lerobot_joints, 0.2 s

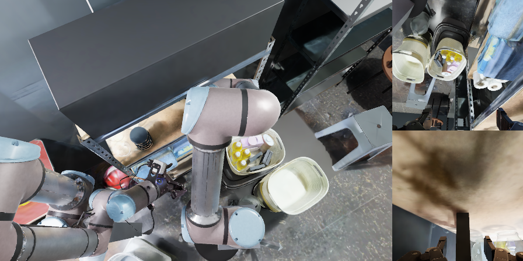R joints 84 -53 103 -123 -33 -109, 595 -9 52, -7 85 -51, -100 -8 1, 55. L joints -11 -83 160 -200 -56 -41, 209 -87 92, 47 -56 -69, 77 64 0, 88. Camera 14 -145 1057, 36 -2 -93, -5 -100 0
{"right_j1.pos": 84.1, "right_j2.pos": -52.9, "right_j3.pos": 103.1, "right_j4.pos": -123.2, "right_j5.pos": -33.0, "right_j6.pos": -108.9, "right_grip.pos": 62, "left_j1.pos": -11.4, "left_j2.pos": -82.9, "left_j3.pos": 160.0, "left_j4.pos": -199.6, "left_j5.pos": -55.8, "left_j6.pos": -40.6, "left_grip.pos": 100}

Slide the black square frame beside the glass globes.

{"right_j1.pos": 82.1, "right_j2.pos": -54.5, "right_j3.pos": 104.7, "right_j4.pos": -123.0, "right_j5.pos": -33.1, "right_j6.pos": -109.1, "right_grip.pos": 63, "left_j1.pos": -11.4, "left_j2.pos": -82.9, "left_j3.pos": 160.0, "left_j4.pos": -199.6, "left_j5.pos": -55.8, "left_j6.pos": -40.6, "left_grip.pos": 100}
